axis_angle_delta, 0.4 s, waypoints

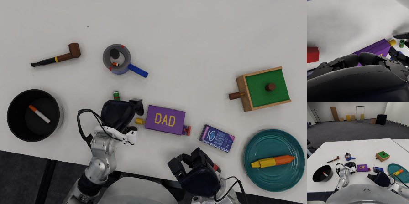R 177 -74 54, 48 44 -76, 0 87 50, 0, tips -18 77 115, -17 93 116, -53 46 56. L 243 71 15, -7 -44 -89, 99 -15 0, 36, tips 9 62 124, 14 112 123, 51 52 62. Camera 234 20 751, 10 2 -99, 22 -98 0

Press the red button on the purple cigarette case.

right position: 0.0 0.0 0.0; rotation: 0.68 -0.74 0.05 0.4; thumb: 0.0 0.0 0.0; index: 0.0 0.0 0.0
left position: -0.1 -0.1 -0.1; rotation: -0.78 0.42 -0.47 0.8; gripper: 0.0; thumb: -0.2 0.6 -0.1; index: -0.1 -0.4 -0.1
